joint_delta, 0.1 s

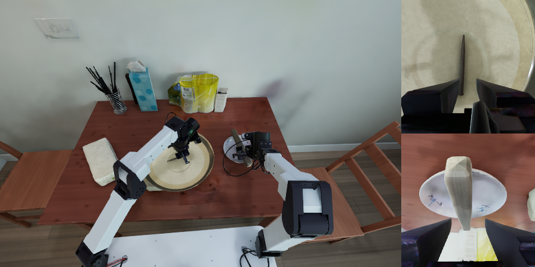R joints -5 90 54 -13 -7 -11, 407 -302 104, 64 11 -76, -17 99 0, 48. L joints -41 147 150 -88 -14 29, 412 15 99, 21 14 -97, 90 37 25, 24. Camera -71 -67 831, 63 -3 -77, -5 -100 0

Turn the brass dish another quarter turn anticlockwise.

R557448497456557606488 L545431409561558503513
